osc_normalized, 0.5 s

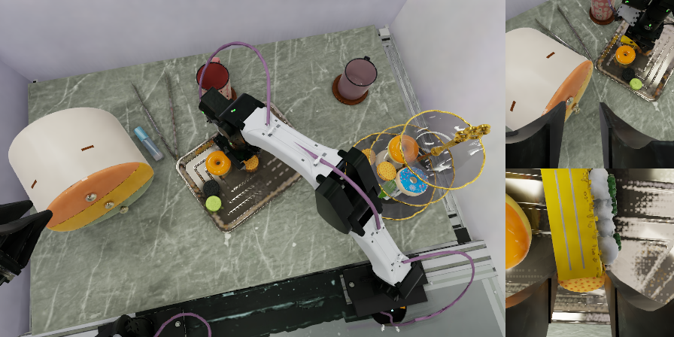R 372 -30 23, 7 4 -100, 52 -86 0, 46. L 251 294 375, 76 -49 -42, -54 -84 0, 34. Camera 148 3 761, 25 -5 -97, -20 -98 0

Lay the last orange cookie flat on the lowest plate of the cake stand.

[-0.210, -0.148, 0.252, -0.163, 0.094, 0.401, 0.11, 0.000, 0.000, 0.000, 0.000, 0.000, 0.000, 0.20]
